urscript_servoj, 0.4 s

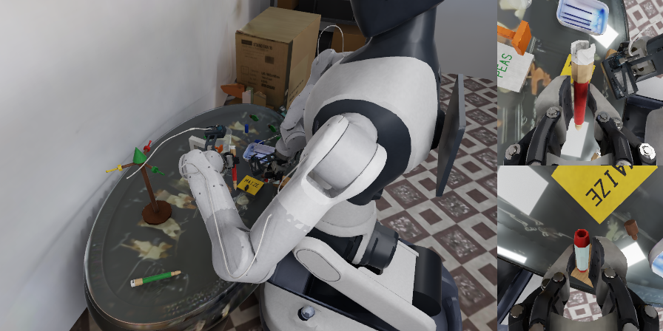R joints -28 -47 -24 -118 -25 48 50, 274 -103 59, 26 10 -96, 64 -76 9, 14. L joints 65 -57 -45 -97 28 -33 -49, 379 10 215, 6 -81 -58, -92 -27 29, 15. Camera -47 700 958, 34 -64 -69, -89 -47 0
servoj([-0.4923, -0.8207, -0.4127, -2.0553, -0.4326, 0.8329, 0.8738]) # right
rq_move(226) # right
servoj([1.1369, -0.9964, -0.7881, -1.6894, 0.4822, -0.5730, -0.8569]) # left
rq_move(224) # left

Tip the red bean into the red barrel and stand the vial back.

servoj([-0.4465, -0.7107, -0.5573, -2.1778, -0.7560, 0.7992, 0.8025]) # right
rq_move(255) # right
servoj([1.1357, -0.9981, -0.7878, -1.6894, 0.4822, -0.5728, -0.8584]) # left
rq_move(255) # left
